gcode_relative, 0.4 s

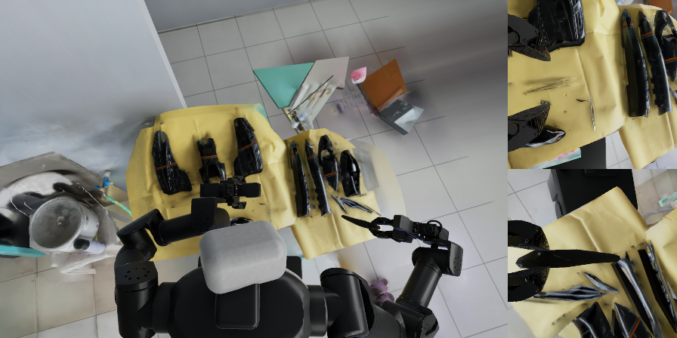R 262 -512 -17, 22 50 -84, 95 -29 7, 23. L 371 12 91, 22 -35 -91, -97 -2 -22, 66. Camera 69 -32 1204, 34 1 -94, 1 -100 0

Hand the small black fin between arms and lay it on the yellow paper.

T1 G91 G1 X3.0 Y2.2 Z-23.5 A-0.1 B-0.1 C0.0 S0.0
T2 G91 G1 X-1.5 Y23.2 Z5.0 A0.0 B0.0 C0.0 S66.1
